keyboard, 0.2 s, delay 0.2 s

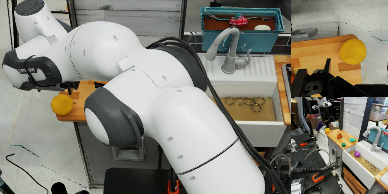R -262 1103 784, 1 100 0, -99 1 15, 89. Camera 1232, 0 82 57, 100 0 0

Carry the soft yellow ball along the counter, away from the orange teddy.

esc
